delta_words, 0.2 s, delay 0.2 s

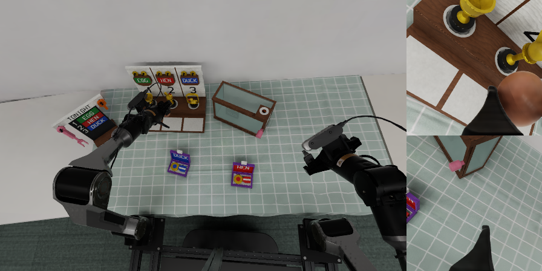R 266 602 212, -8 79 60, 85 -26 46, 65. L -232 735 434, 11 76 63, 80 -45 40, 41. Camera 850, -9 91 40, 100 9 0

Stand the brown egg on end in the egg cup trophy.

R right 0 tipaway 0 open 1 L left 64 up 45 away 37 tipaway 22 cw 16 tipleft 25 close 5
